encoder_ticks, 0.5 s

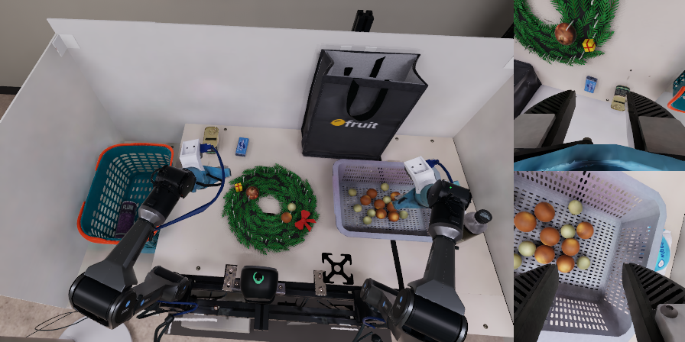R joints -24 66 -57 0 56 -42, 274 -398 195, 46 -19 -86, 27 -90 35, 56. L joints -20 66 -56 2 50 -29, 296 196 199, 54 -16 -82, -9 96 -25, 60. Camera -136 42 974, 51 3 -86, 6 -100 1
1780,2796,1398,2048,2682,1566,56,1826,2799,1408,2068,2622,1721,60

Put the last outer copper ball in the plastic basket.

done
